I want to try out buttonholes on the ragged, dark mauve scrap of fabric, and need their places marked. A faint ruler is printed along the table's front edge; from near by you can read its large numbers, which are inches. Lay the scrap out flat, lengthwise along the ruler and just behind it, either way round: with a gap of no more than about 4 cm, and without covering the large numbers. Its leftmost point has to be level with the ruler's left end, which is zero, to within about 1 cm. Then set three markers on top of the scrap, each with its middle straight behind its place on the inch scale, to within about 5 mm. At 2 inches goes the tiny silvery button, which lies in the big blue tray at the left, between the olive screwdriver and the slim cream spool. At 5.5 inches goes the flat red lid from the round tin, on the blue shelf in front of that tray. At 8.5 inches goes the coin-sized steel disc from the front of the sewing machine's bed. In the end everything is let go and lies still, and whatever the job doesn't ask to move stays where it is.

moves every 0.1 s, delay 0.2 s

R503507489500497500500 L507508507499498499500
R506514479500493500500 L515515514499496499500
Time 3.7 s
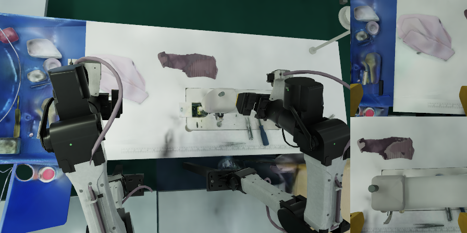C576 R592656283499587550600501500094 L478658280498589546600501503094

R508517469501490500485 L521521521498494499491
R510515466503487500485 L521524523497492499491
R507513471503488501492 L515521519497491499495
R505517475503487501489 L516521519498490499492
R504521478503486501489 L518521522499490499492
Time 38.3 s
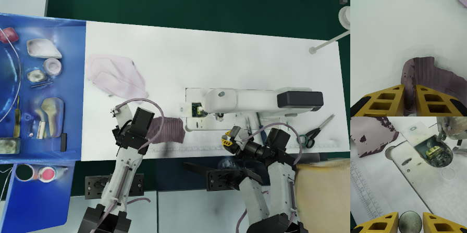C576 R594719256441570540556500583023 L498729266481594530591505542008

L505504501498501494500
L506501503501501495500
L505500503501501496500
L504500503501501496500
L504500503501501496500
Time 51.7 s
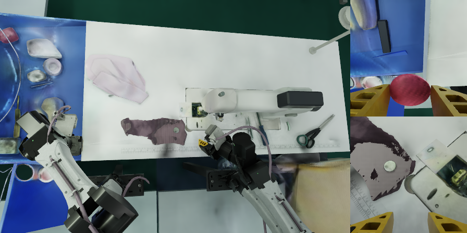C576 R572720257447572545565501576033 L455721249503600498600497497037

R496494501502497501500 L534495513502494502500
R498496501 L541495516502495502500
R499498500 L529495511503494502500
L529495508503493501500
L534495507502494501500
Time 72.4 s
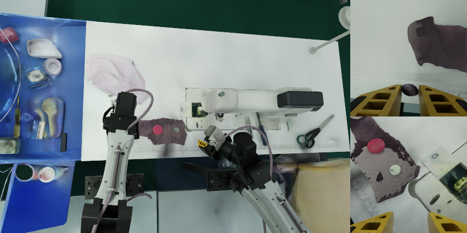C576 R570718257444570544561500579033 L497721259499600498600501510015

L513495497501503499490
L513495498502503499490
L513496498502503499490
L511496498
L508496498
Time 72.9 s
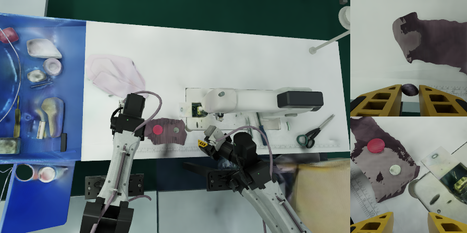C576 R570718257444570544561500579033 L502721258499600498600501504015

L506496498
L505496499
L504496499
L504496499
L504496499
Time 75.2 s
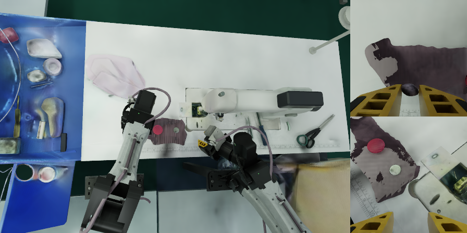C576 R570718257444570544561500579033 L508728265500600501600500502015

L499516496
L499515496
L498513496
L498512496
L498510496
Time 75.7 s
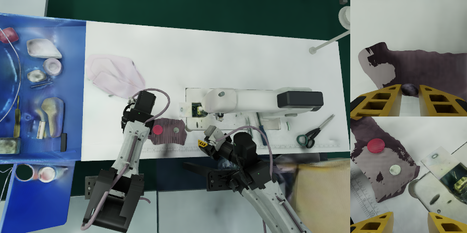C576 R570718257444570544561500579033 L508732265500600501600500502015

L499509496
L499508497
L499508497
L499508497
L499506497
L499504498
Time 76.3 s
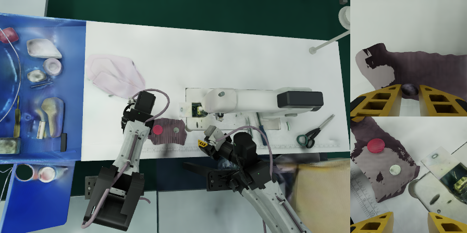C576 R570718257444570544561500579033 L508733265500600500600500502015

hold
hold
hold
hold
L500500500500500499514
L500500500500500499512
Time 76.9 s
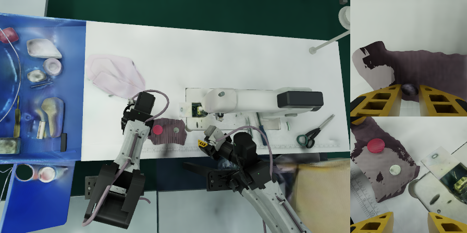C576 R570718257444570544561500579033 L508734264499600499600501502015

L500500500500500500508
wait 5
L501490506505500498500
L503481510509500497500
L490470505508499497500
L475462498504497498500
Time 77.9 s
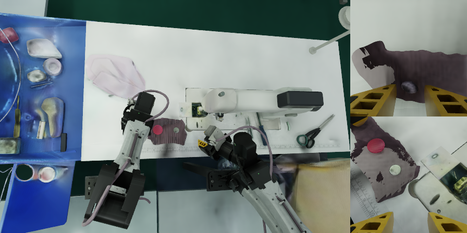C576 R570718257444570544561500579033 L508734264499600500600501502026

L462458492500496500500
L459454496500497500500
L460452500502499500500
L461454500502500500500
L475468502504503500500
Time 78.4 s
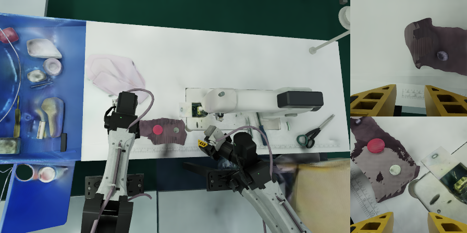C576 R570718257444570544561500579033 L496721259500600497599500512026

L488480506505505500500
L496488505504505501500
L497489505503503501500
L497489505503502501500
L497489505503501501500
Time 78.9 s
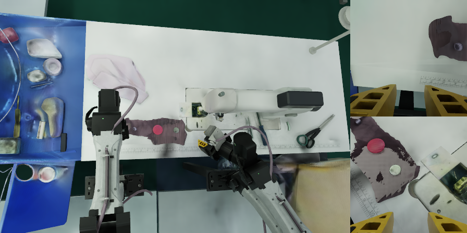C576 R570718257444570544561500579033 L489714259501600496599500512026

L497492504503501501500
L498495502
L499497500
hold
hold
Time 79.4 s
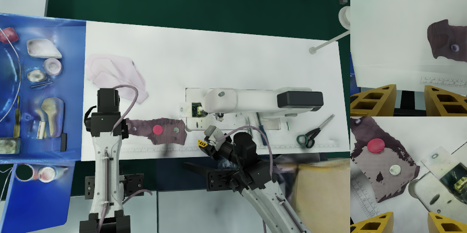C576 R570718257444570544561500579033 L488711260501600499599499510026

hold
hold
hold
hold
hold
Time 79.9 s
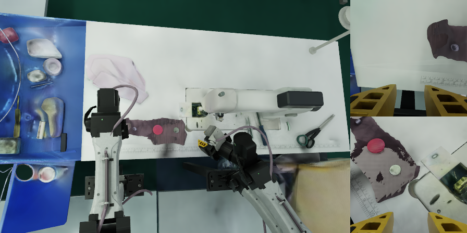C576 R570718257444570544561500579033 L488711260501600499599499510026

hold
hold
hold
hold
hold
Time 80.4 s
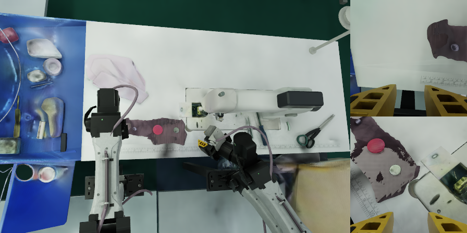C576 R570718257444570544561500579033 L488711260501600499599499510026

hold
hold
hold
hold
hold
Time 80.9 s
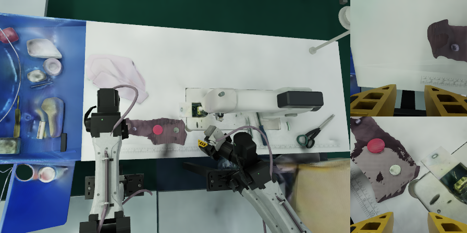C576 R570718257444570544561500579033 L488711260500600499599500510026

done
